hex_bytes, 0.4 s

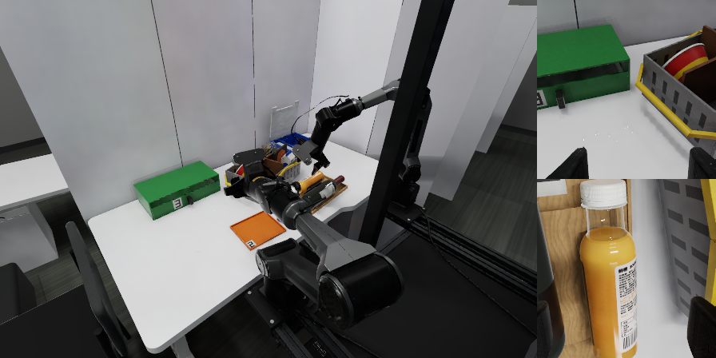R 145 508 874, -18 94 30, -64 -34 69, 68. L -67 417 631, -36 41 84, 92 -1 40, 49. Camera 662, 0 54 84, 100 0 0

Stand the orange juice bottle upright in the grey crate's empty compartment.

7FF8017FF7FE8087FF51380580F7FC8008008007EE
